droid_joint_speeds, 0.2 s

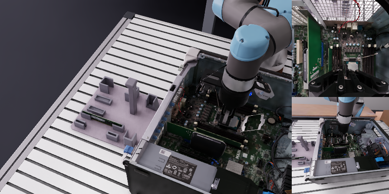R joints 61 -95 141 -136 -90 -118, 356 -43 55, 0 0 -100, -100 0 0, 10. Camera 950 -21 828, -58 -27 -77, -41 91 0

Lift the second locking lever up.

[-0.02, 0.03, 0.01, -0.03, 0.00, -0.02, 0.89]
